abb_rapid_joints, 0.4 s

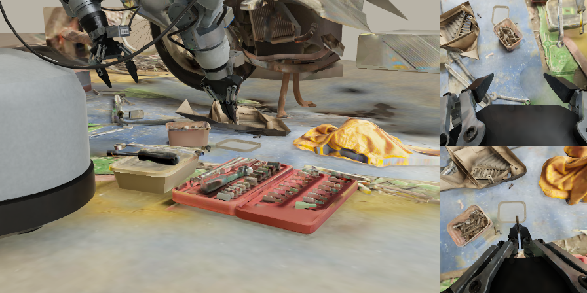R joints -31 54 -51 94 77 -24 42, 418 -54 82, 46 20 -87, 40 -92 0, 5. L joints 14 -15 75 -109 -40 13 10, 281 213 141, 20 -46 -87, -91 -41 0, 100. Camera -250 -919 313, 57 78 -26, 81 -59 0
T_ROB_R: MoveAbsJ [-31.3,53.9,-51.3,94.2,76.6,-24.4,42.0], vmax, fine, tool0;
T_ROB_R: g_MoveTo 4.8;
T_ROB_L: MoveAbsJ [14.2,-14.6,75.0,-108.7,-40.3,12.7,9.5], vmax, fine, tool0;
T_ROB_L: g_MoveTo 100.3;

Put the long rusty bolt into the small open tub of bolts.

T_ROB_R: MoveAbsJ [-28.1,59.8,-55.6,93.0,75.7,-27.6,41.6], vmax, fine, tool0;
T_ROB_R: g_MoveTo 0.0;
T_ROB_L: g_MoveTo 101.1;
